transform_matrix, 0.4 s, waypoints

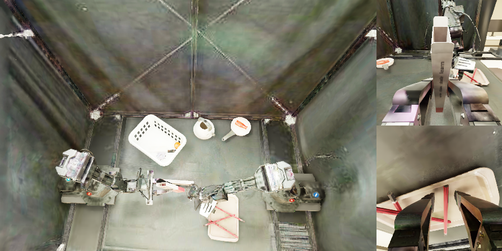R -85 -127 16, -13 -26 -96, 90 -43 0, 28. L -20 93 156, 5 -100 -5, -100 -5 0, 16. Camera -224 2 1234, 44 1 -90, 3 -100 0
right matrix: 0.411 0.903 -0.127 -0.085 0.863 -0.430 -0.265 -0.127 -0.294 0.000 -0.956 0.016; gripper: 0.028
left matrix: 0.000 -0.999 0.048 -0.020 -0.049 -0.048 -0.998 0.093 0.999 -0.003 -0.049 0.156; gripper: 0.016

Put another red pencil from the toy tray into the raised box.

right matrix: 0.410 0.903 -0.126 -0.084 0.863 -0.429 -0.266 -0.129 -0.294 0.000 -0.956 0.017; gripper: 0.000
left matrix: 0.002 -0.999 0.045 -0.020 -0.049 -0.045 -0.998 0.092 0.999 0.000 -0.049 0.156; gripper: 0.000
